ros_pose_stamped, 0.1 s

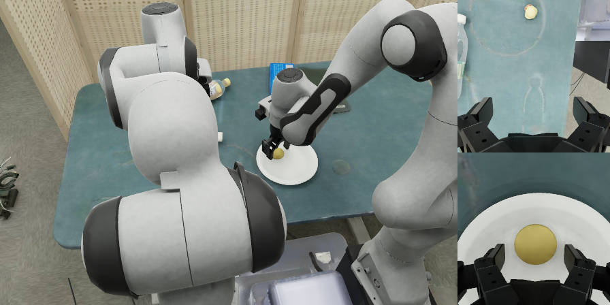R 421 -54 27, 0 -1 -100, 46 -89 1, 64. L 323 253 305, -4 -1 -100, -100 -2 4, 85. Camera -332 233 1033, 61 -10 -79, -16 -99 0
right_pose: {position: {x: 0.4211, y: -0.0540, z: 0.0270}, orientation: {x: 0.972, y: 0.237, z: 0.000, w: 0.003}}
right_gripper: {position: 0.0637}
left_pose: {position: {x: 0.3232, y: 0.2530, z: 0.3047}, orientation: {x: 0.715, y: -0.698, z: -0.010, w: 0.017}}
left_gripper: {position: 0.0850}

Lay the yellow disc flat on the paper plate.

right_pose: {position: {x: 0.4248, y: -0.0547, z: 0.0208}, orientation: {x: 0.966, y: 0.258, z: -0.003, w: 0.001}}
